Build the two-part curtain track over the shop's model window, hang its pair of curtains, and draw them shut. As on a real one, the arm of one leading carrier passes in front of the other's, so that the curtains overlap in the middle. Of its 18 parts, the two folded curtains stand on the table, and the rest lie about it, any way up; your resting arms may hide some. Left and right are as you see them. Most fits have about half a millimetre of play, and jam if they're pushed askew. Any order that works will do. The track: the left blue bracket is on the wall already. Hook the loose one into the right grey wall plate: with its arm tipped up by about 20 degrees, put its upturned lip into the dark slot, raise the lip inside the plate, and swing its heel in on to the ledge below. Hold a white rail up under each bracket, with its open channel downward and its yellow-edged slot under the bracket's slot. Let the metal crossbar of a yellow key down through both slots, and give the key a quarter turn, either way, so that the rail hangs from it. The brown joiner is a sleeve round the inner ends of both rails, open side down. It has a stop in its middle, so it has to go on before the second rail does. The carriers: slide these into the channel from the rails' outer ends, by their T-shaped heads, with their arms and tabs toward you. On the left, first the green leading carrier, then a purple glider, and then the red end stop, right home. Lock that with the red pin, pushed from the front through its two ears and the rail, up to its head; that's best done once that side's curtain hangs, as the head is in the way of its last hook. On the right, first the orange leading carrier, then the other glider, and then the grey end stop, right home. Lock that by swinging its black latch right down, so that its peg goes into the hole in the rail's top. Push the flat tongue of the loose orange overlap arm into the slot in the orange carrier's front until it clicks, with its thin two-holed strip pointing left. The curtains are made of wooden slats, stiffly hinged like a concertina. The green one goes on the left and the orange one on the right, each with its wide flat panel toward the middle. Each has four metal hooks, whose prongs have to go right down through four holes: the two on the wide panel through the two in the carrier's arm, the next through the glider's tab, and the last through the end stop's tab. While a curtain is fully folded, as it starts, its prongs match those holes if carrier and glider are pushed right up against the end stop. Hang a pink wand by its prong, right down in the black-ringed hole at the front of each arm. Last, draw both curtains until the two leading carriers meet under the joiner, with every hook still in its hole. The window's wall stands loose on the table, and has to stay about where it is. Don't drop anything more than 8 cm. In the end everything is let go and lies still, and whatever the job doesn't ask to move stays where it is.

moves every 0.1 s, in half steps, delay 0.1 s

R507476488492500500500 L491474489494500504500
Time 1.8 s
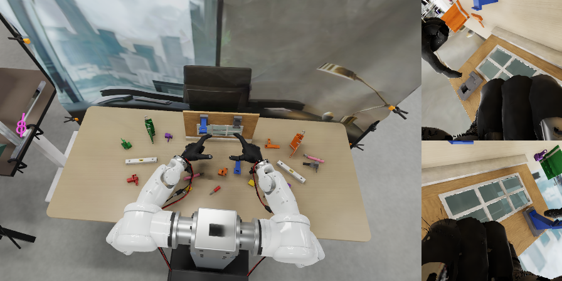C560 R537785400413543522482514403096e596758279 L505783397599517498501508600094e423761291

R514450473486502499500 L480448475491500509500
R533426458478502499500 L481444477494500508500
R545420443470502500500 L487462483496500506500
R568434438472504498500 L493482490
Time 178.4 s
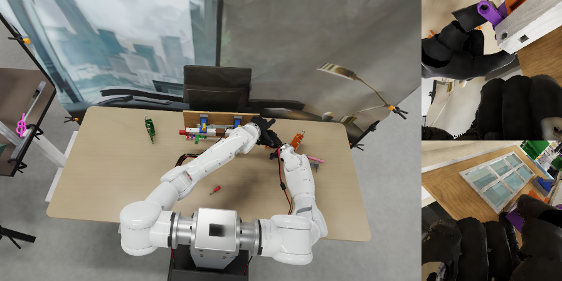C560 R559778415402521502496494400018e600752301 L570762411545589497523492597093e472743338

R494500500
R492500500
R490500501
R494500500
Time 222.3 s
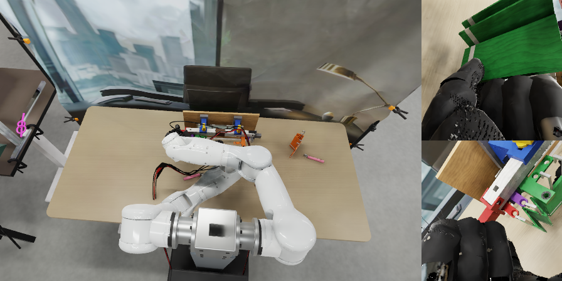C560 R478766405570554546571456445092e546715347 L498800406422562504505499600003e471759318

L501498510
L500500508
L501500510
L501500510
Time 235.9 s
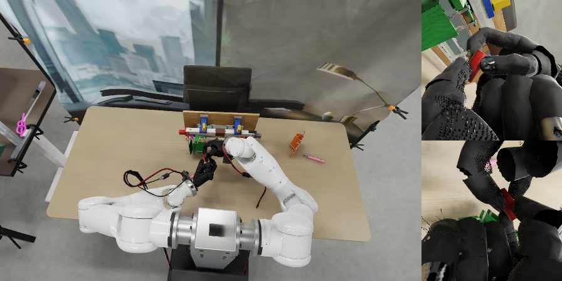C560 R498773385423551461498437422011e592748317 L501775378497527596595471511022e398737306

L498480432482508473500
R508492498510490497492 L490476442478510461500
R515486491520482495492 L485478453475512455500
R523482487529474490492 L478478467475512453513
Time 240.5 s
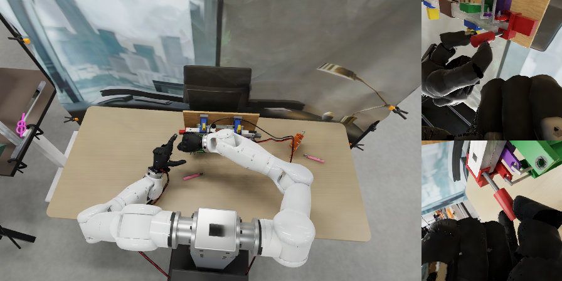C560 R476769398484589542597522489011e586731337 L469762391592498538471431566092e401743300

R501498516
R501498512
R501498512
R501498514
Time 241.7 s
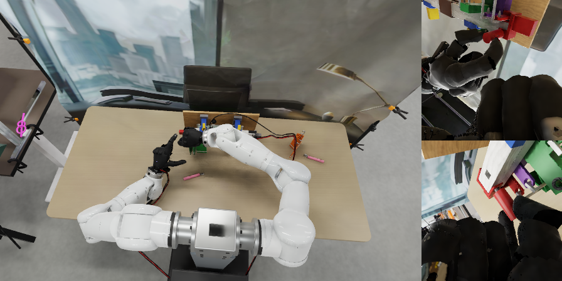C560 R476769404484589542597522489011e584730339 L469762391592498538471431566093e401743300

R500498506
R500498506
R500500504
hold
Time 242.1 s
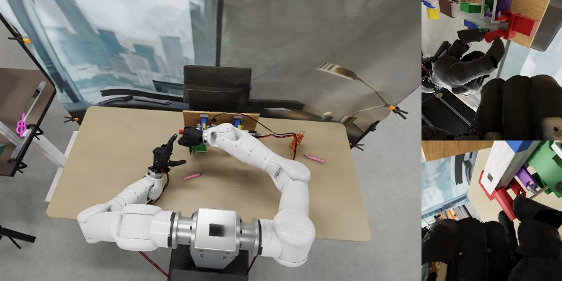C560 R476769405484589542597522489011e583729339 L469762391592498538471431566093e401743300

hold
hold
R500500500
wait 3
R500500500500500500516
R500500500500500500516
R500500500500500500511
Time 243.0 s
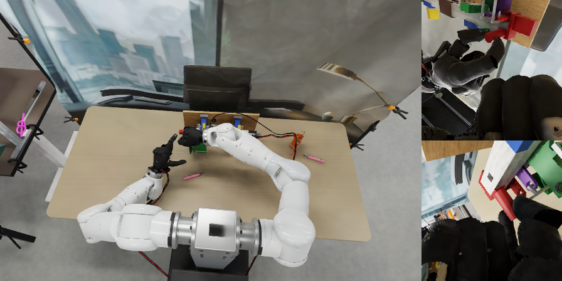C560 R476769405484589542597522489015e583729339 L469762391592498538471431566093e401743300

hold
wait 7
R504480492
R507460482
R529440490501508516500
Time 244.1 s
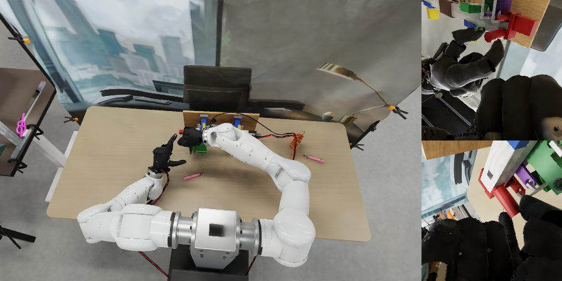C560 R477767404485590541597522489020e585729338 L469762391592498538471431566093e401743300

R552434501500516530500
R583448507498526540500
R595456508499530546500
R610474501497532544500
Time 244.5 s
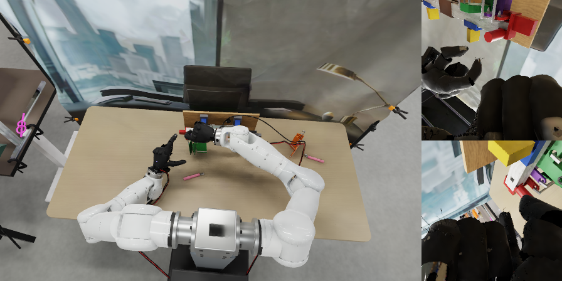C560 R488754404470584545587543477020e597732330 L469762391592498538471431566093e401743300

R618480497495534542500
R624498488494534536500
R625510484494532530500
R623526478493530522500
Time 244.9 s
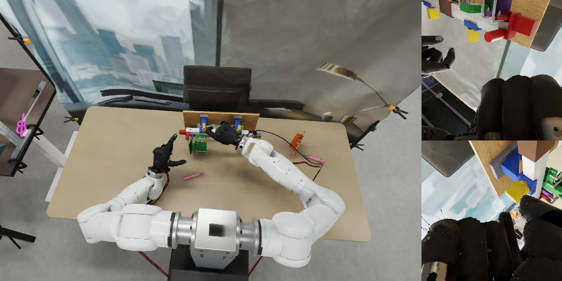C560 R512750404458574552563565457020e612735311 L469762391592498538471431566093e401743300

R621532477493528518500
R619542473493524510500
R617548473492522504500
R613554473494520500500e530464438
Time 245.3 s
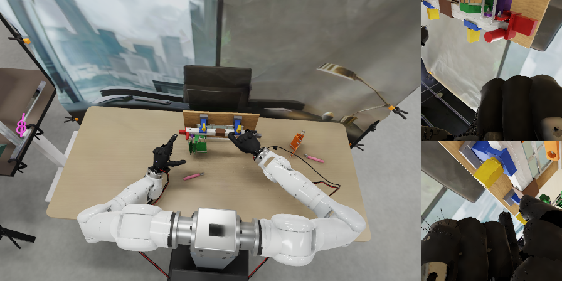C560 R536756399459572557545570444020e623730295 L469762391592498538471431566093e401743300

R613558473494520496500e527464444
R613564477491518491500
R611566477493514484500
R609566481495512478500
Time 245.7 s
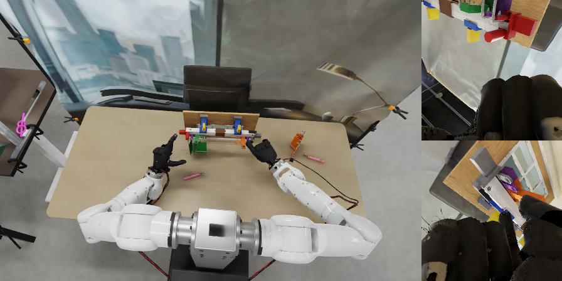C560 R558767394469575558540566436020e628722285 L469762391592498538471431566093e401743300

R609570481494512474500
R607572485496510468500
R605576488496506464500
R604574498497504458500
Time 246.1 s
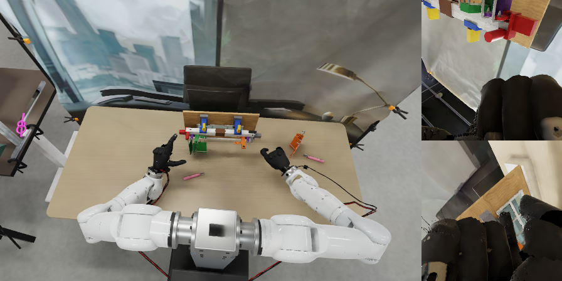C560 R582783391492581558549554431020e630716282 L469762391592498538471431566093e401743300

R604572504499502452500
R597564514501500448500
R587558521501498446500
R572546530501496448500
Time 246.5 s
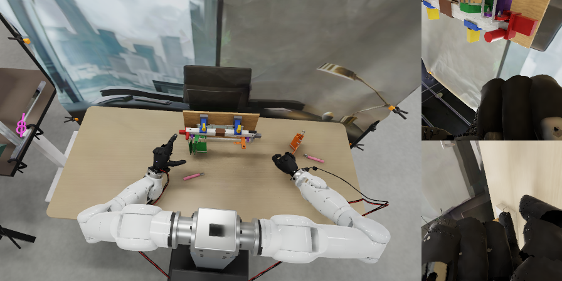C560 R600795393519580558564535431020e630717283 L469762391592498538471431566093e401743300

R564536536501496448500
R548524539503494452500
R538518538503494458500
R524510529500496472500
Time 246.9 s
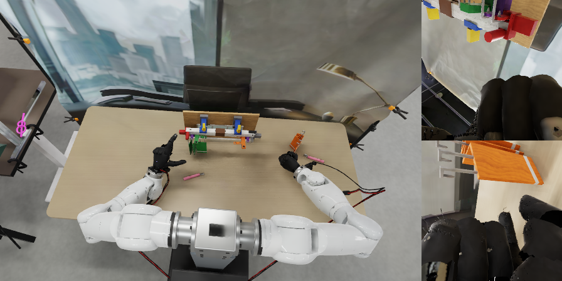C560 R612803399544567560575508435020e628722287 L469762391592498538471431566093e401743300

R515506519501498482500
R507500510501498490500
hold
hold
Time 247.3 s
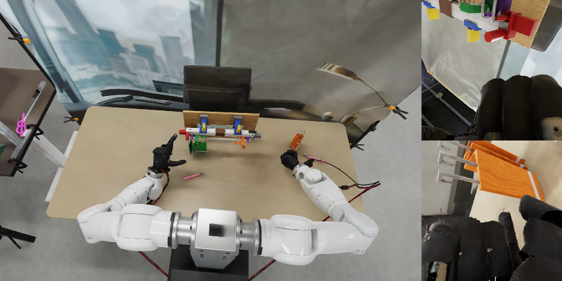C560 R615804402551561561577500436020e627724289 L469762391592498538471431566093e401743300

hold
R509512511500500500495
R515520521500500502495
R517520521
R515516517
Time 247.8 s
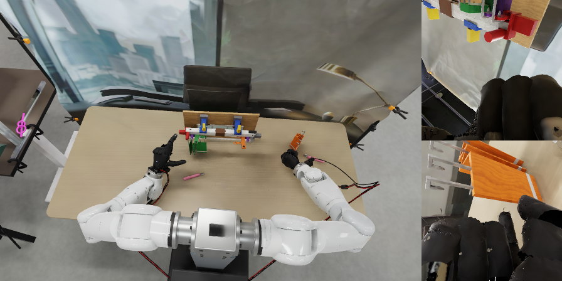C560 R617807405550562561577500436019e625726291 L469762391592498538471431566093e401743300

R511514515
R505508510
R504506508
R506508508
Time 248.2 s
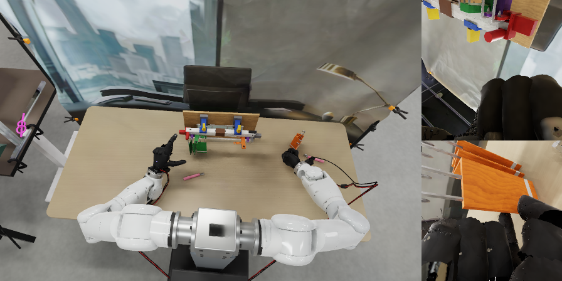C560 R619809407550561561577500436019e624729294 L469762391592498538471431566093e401743300

R506506508
R504506508
R506508508
R504506506
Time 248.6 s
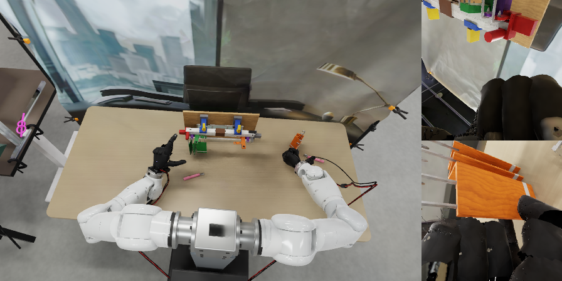C560 R620810408550561561577500436018e623730295 L469762391592498538471431566093e401743300

R502502504500500500483
R500500502500500500483
hold
hold
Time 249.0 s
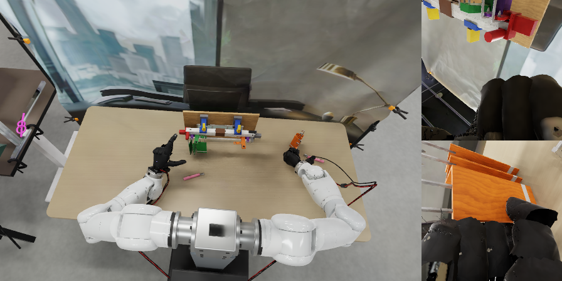C560 R620811409550561561577500436002e623730295 L469762391592498538471431566093e400742300

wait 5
R500472500 L520480501497502512500
R500444500 L540460502491504523500
R474436474504510500500 L566432500490508533500
R446446443508520502500 L584420501487510543500
R405462424504520506500 L590418501487510545500
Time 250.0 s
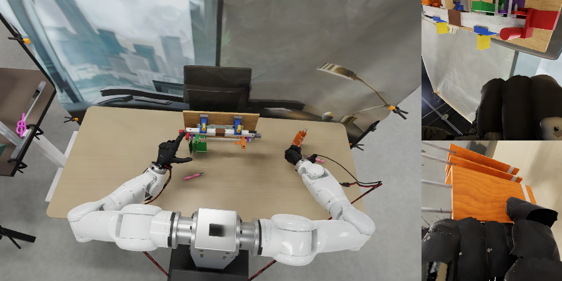C560 R618801406555560558572501431002e626725291 L480755392592520535487433573093e395735300

R391464426502522506500 L592426498489512543500
R382460439500524508500 L590440499488512541500
R378462445501524510500 L582446501490510541500
R373460456501524510500 L580456501490510539500
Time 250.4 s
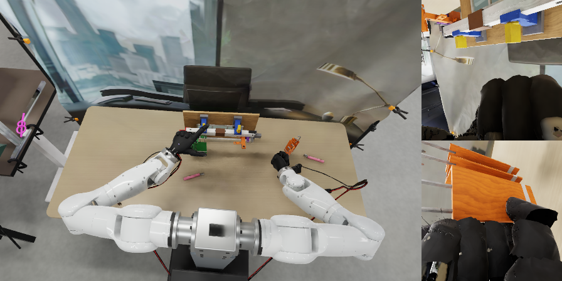C560 R599794393564561547557504418002e628722285 L497745393581553524514442581093e392727306

R369464462499524510500 L582464501490510537500e538526564
R366468470497526510500 L586476501490510539500e557530581
R364470478496526508500 L588480503490510541500
R359476493496528508500 L594492502487512543500
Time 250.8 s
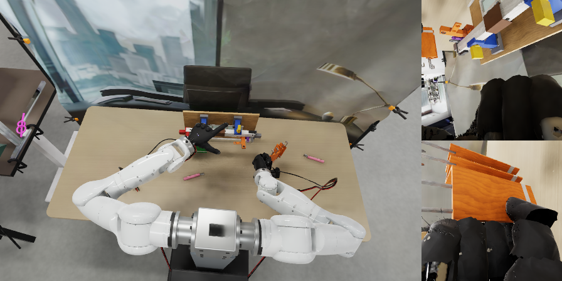C560 R572787384570564530536503407002e615739291 L516742393559580511537461584093e404731323

R360484501496530508500 L596504504487512545500
R363504518496534504500e324600563 L599518506487512547500
R370520532496536500500e305574560 L599528506487510549500
R398538542496532498500 L599544508485510549500
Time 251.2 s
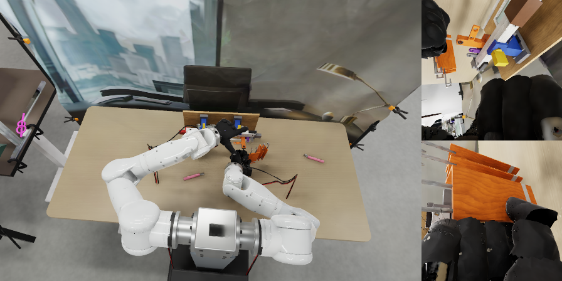C560 R549786386574566513516502401002e591756302 L532745393533594498551483584093e423729342

R429546550498528494500 L599554506485510549500
R462538538498520494500 L585558507487508543500
R480524525498512496500e436500508 L572556506488508537500
R495510514500506498500e461506490 L549544507492504527500
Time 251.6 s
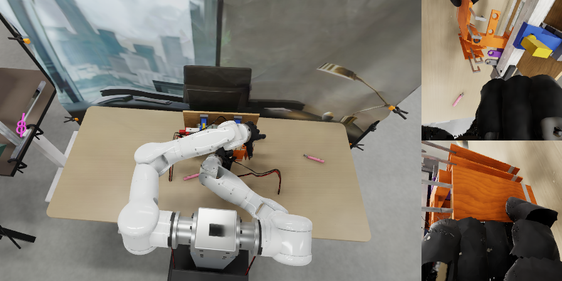C560 R536794394577564499499501400002e566760311 L551756394501599487559510580093e450722354

R498510500 L532530506495502518500
R502504498 L512514505498500508500
L502504502
hold
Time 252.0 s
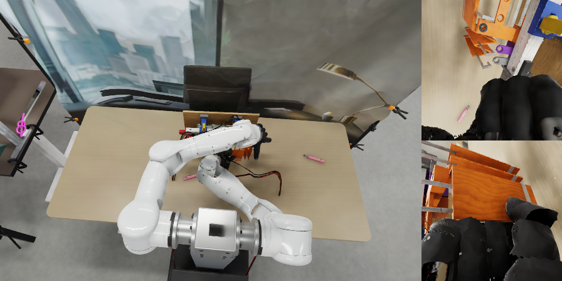C560 R536795395577563498497500400002e562761310 L557762394490598484558519579093e462719354

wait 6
R500502506502500500500
R501502510
R501502512504502498500
R499500514e480502495
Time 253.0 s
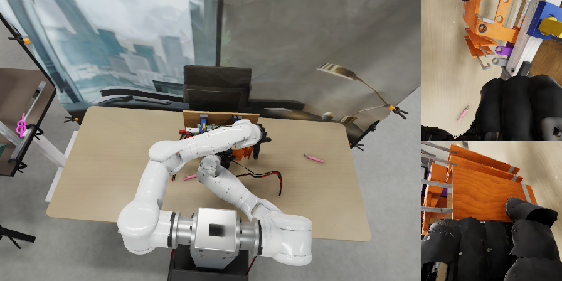C560 R536795396577563498496501400002e561761310 L556762394490598484558519579093e462719354

R499502514e480502493
R501506510502502500500
R503504510
R499502510
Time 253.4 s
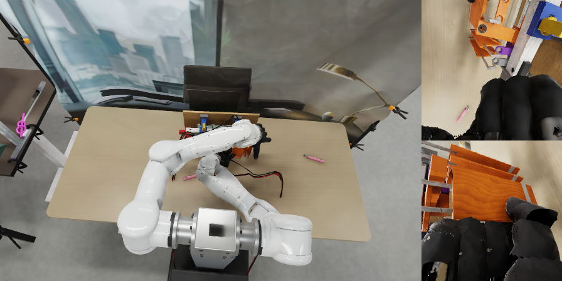C560 R536796399578562499495503400002e558761309 L556762394490598484558519579093e462719354

R499500510
R501500510e486502495
R500502506e485504491
R500508498
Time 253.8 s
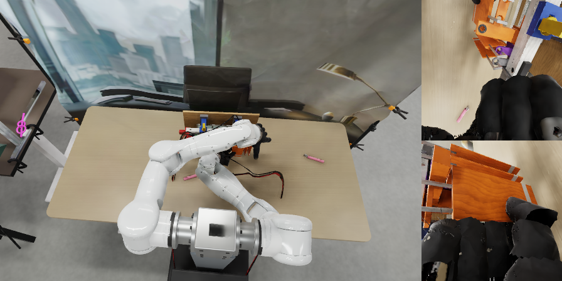C560 R536796401578562499496504400002e557760310 L556762394490598484558519579093e462719354

R500510498
R500510500
R500512500
R500512500
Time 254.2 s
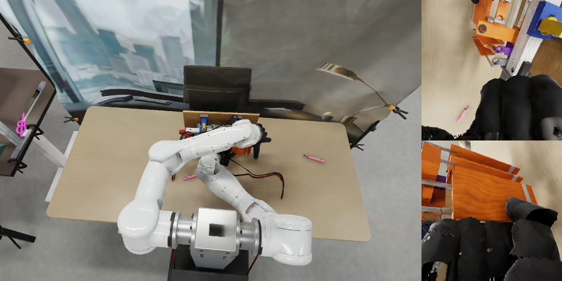C560 R536798401578562499495504400002e556761309 L556762394490598484558519579093e462719354

R500512500
R498512500e489504491
R498508498e489504491
R500506496
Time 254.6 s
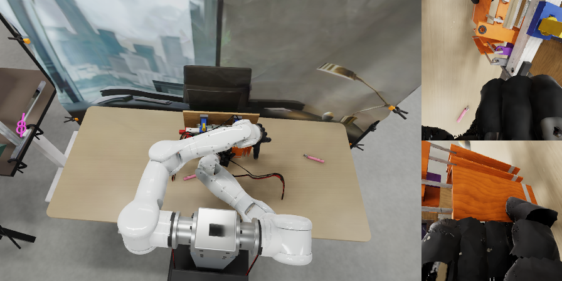C560 R536800401578562499496504400002e555761308 L556762394490598484558519579093e462719354

hold
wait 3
R500502500498500500514
R500502500498500500514
R500500500500500500509
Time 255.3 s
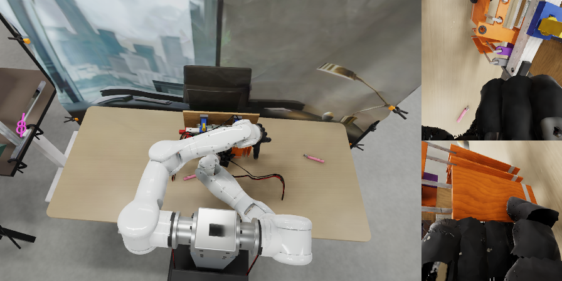C560 R536800401578562499495504400006e555761308 L556762394490598484558519579093e462719354

hold
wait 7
R482486501
R464470500
R446464473
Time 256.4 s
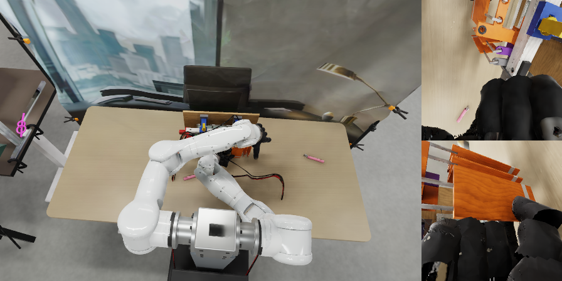C560 R533797401578562498495503400011e553761307 L556762394490598484558519579093e462719354

R442468443
R476482437509494519500
R513492447516490535500
R553498451517492543500e590532398
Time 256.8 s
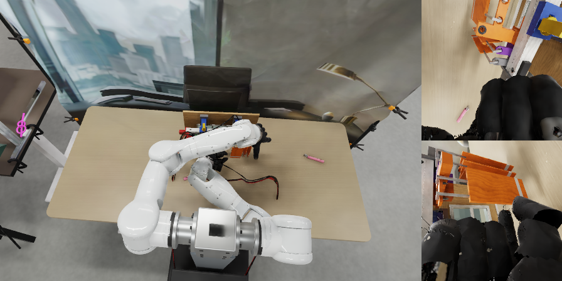C560 R528792391570571506498510401011e556763299 L556762394490598484558519579093e462719354

R561496456515490549500e598518392
R594494464505496542500
R621490475496500530500
R629484506483510509500
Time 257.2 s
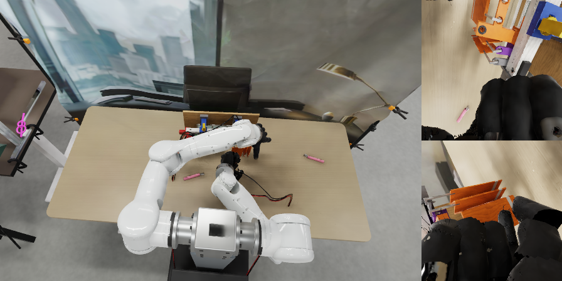C560 R543791384545589512499513401011e573766285 L556762394490598484558519579093e462719354

R628486528473516490500
R572484530485512491500
R525492515498506498500
hold
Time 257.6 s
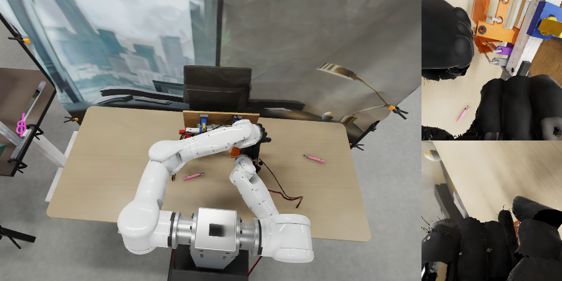C560 R559789387549587498493502400011e578765287 L556762394490598484558519579093e462719354

hold
hold
R515500511494504496500
R515500511494504496500
R506496508
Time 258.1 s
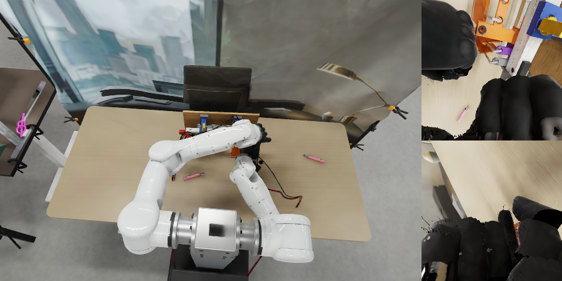C560 R561790389550586495491499400011e578765288 L556762394490598484558519579093e462719355

hold
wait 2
L504472506
L507444512
L491414515
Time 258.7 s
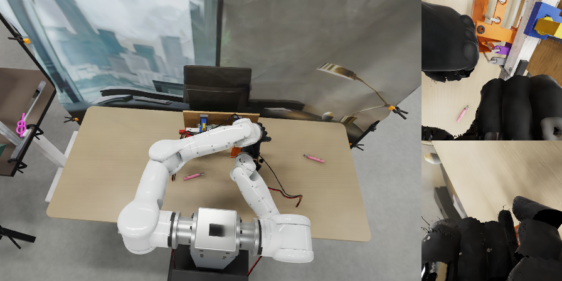C560 R561789389550586495491499400011e577765289 L557757395489598484558519579093e461717355

L469400514
L432416510
L408438504
L400464500
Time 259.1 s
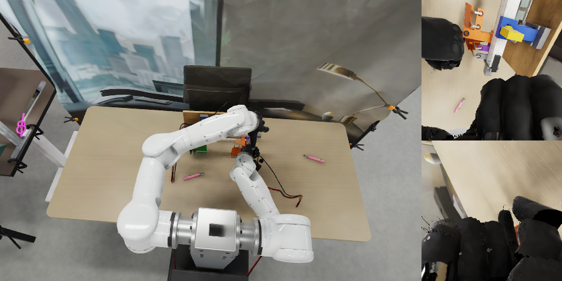C560 R561789389550586495491499400011e577765289 L547742397490598484558519579093e456711357

R500500500 L408472498
R530498496500502504500 L432484496
R558498490502504508500 L454488497
R598494490505506510500 L478496497
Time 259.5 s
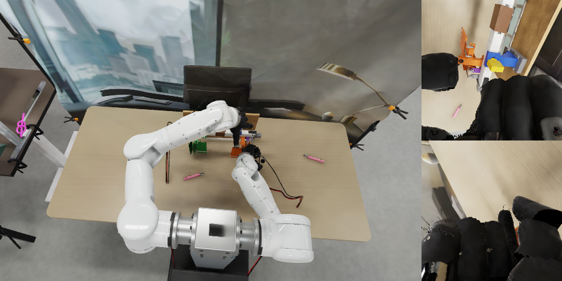C560 R563790388548588495490499400011e579764287 L531737397490598484558519579093e442711356

R616496491503508514500 L492498500e488486501
R630494496503510512505 Le492482502
R628496500505508512505
R628498502505508512505
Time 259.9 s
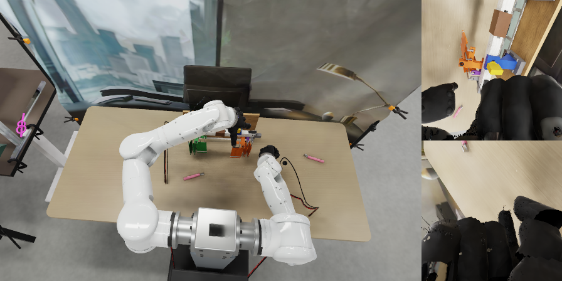C560 R585789387538592495487500401014e590761280 L529737397490598484558519579093e439710356

R630502504503510510500
R629504510503510510505
R627506514503510512500
R627510516503510512505
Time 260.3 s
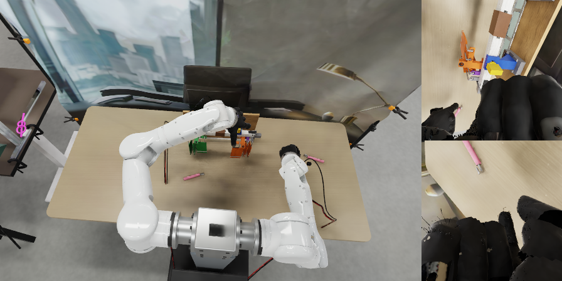C560 R608790389528596496482501402019e599757277 L529737397490598484558519579093e439709356

R625512520503510512500e543470519 Le494484502
R624518526503510514506e542470530 Le494484502
R622522531503510514505
R614534537505510518506
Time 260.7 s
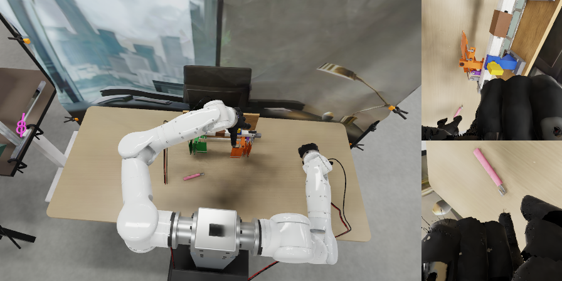C560 R632794394518598497477501403024e606752282 L529737397490598484558519579093e438708356

R607542542505510518500
R581550541503510516500
R554552539501510516500
R528542530501506512500
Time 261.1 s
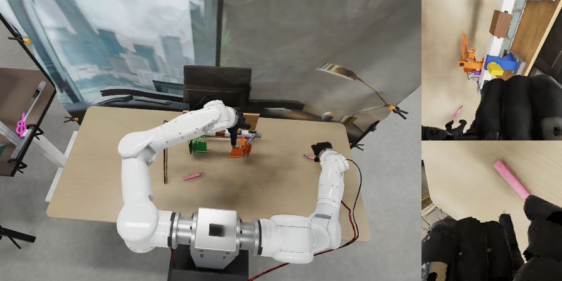C560 R650803402505600499471501404028e609747294 L529737397490598484558519579093e438708356

R513530521500504508500
R503514512
R500504504 Le496490500
Le496490500
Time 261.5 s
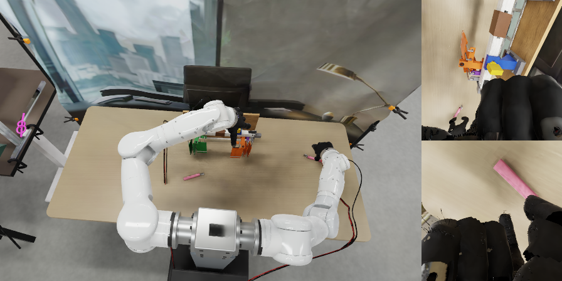C560 R652808406500600499468499405028e609745302 L529737397490598484558519579093e438707356

hold
hold
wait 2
R500516500502502500496
R500530498
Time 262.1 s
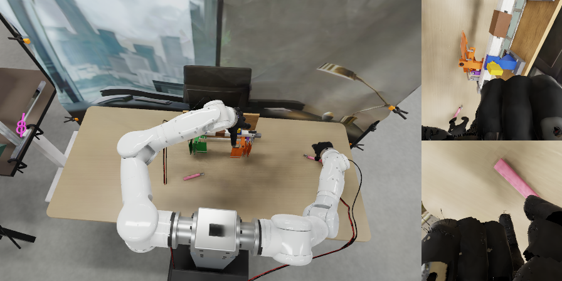C560 R653809406500600500468500405028e608745302 L529737397490598484558519579093e438706356

R498536494500502500500
R500528496
R498518498
R500514498
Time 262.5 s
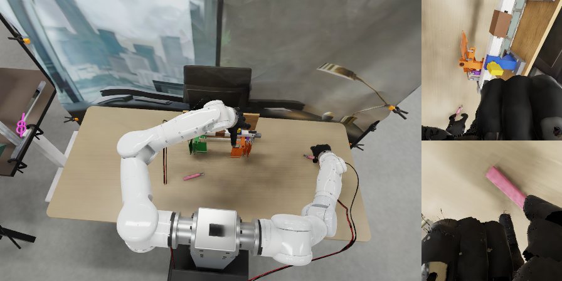C560 R652815405501600501467501406028e607746303 L529737397490598484558519579093e438706356

R500514500
R500510500
R500510500
R502512502
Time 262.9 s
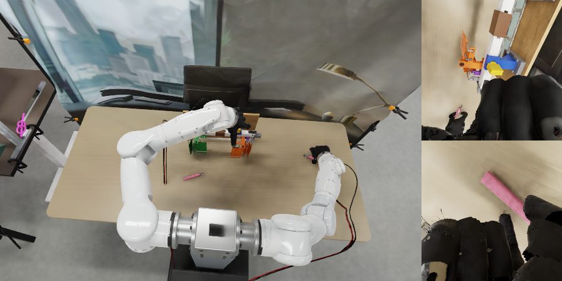C560 R652817405501600501467501406028e607746304 L529737397490598484558519579093e438706356

R500512500
R500506500500502500490
R500504500500502500490
R500502500500500500480
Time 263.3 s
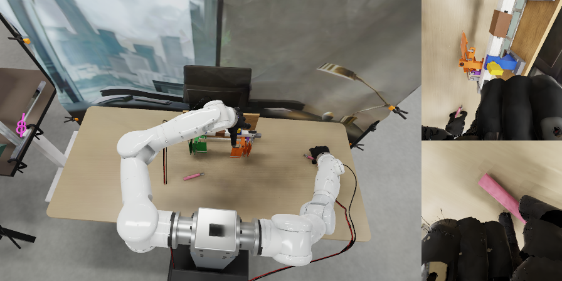C560 R652819405501600501467501406019e606745305 L529737397490598484558519579093e438706356

R502502500500500500485
R502500500500500500493
R502500500498500500493
R500500500500500500493
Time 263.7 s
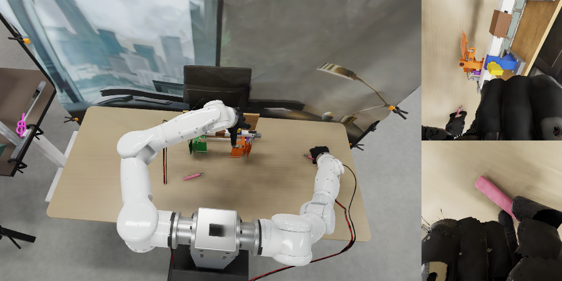C560 R652819405500600501467501406011e606745306 L529737397490598484558519579093e438706356

hold
hold
hold
hold
